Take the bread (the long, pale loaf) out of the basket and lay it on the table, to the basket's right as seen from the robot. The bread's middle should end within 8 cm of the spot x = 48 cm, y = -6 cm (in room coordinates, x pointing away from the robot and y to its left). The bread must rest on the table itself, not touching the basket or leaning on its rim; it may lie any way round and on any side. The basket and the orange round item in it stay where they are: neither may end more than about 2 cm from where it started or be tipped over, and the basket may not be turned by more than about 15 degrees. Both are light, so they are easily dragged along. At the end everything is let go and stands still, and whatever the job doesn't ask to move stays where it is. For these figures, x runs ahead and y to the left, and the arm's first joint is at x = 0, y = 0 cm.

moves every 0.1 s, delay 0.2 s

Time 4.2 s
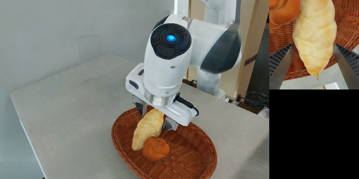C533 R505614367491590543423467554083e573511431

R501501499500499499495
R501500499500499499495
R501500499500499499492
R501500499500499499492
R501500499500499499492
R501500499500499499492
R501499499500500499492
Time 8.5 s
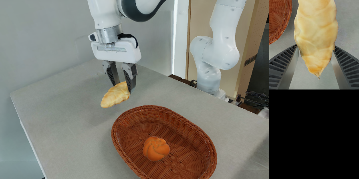C533 R478604401507599493420510560062e584509447

R497545496
R498534495
R498526495
R499516495
R499509494
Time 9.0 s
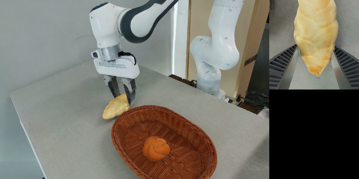C533 R477619402508599492420511559062e580509446

R499505494
R498503494
R499503494
R499503494
R498503495
R498503496
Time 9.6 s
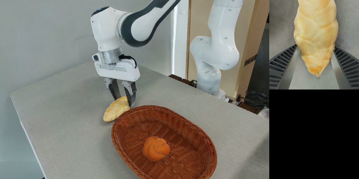C533 R477621401508599492420511559062e579509446

R497501497
R497501498
R498501498
hold
hold
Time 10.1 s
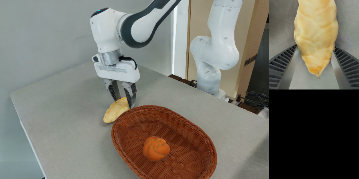C533 R477621401508599492420511559062e578509445

hold
hold
hold
hold
R501499501501500500522
R501499501501500500522
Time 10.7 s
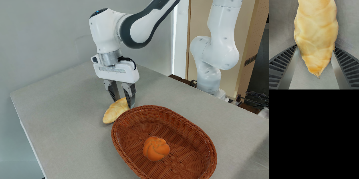C533 R476622400508599492420511559062e577509445

R501499501500500500513
R500497501
R499488502
R498479503
R498463504
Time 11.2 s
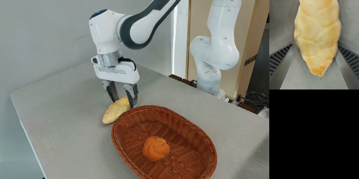C533 R476622400509599493420511558083e577509445

R499450506
R500441507
R500437508
R501447509
R502459509
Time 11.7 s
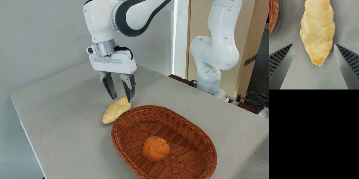C533 R475605399509599491419512557083e579509446

R502476509
R502488509502502500500
R502495509503502500500
R502497510503502500500
R501497510
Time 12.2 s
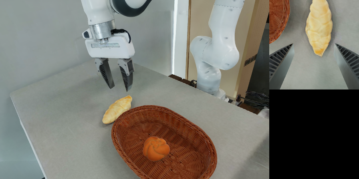C533 R475597399509599491419512558083e581509447

R501497509
R501497508
R501498506
R501498504
R501499502
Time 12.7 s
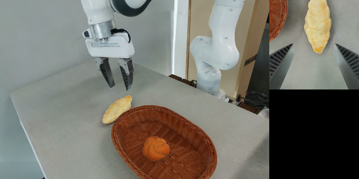C533 R475597401509599493420511559083e581509447

hold
hold
hold
hold
hold
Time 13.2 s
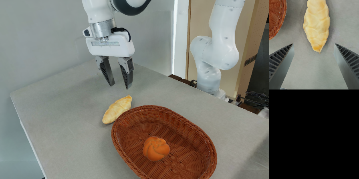C533 R475596401508599493420511559083e582509447

hold
hold
hold
hold
hold
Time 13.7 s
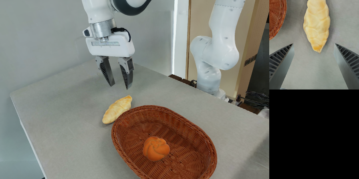C533 R475596401508599493420511559083e582509447

hold
hold
hold
hold
hold
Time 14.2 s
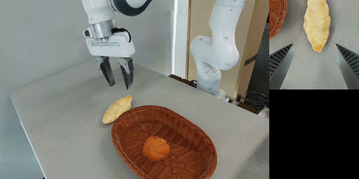C533 R476597402509599493420511559083e582509447

hold
